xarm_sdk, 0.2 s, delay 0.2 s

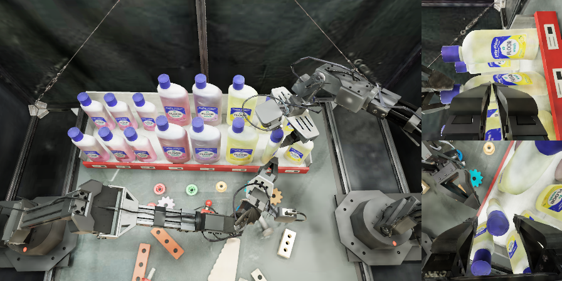R 205 -188 190, -15 31 -94, 91 42 -1, 53. L 161 -189 127, 80 -58 -14, -10 10 -99, 0. Camera -140 -20 875, 44 1 -90, -1 -100 -2
right.set_servo_cartesian([205.0, -187.8, 190.1, -179.7, -19.8, 115.0])
right.set_gripper_position(830)
left.set_servo_cartesian([161.1, -188.8, 127.5, -98.3, 1.2, -126.1])
left.set_gripper_position(0)

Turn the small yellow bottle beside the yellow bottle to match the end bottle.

right.set_servo_cartesian([204.5, -188.6, 188.6, -179.5, -19.8, 114.9])
right.set_gripper_position(781)
left.set_servo_cartesian([160.3, -189.8, 132.4, -98.1, 0.6, -126.2])
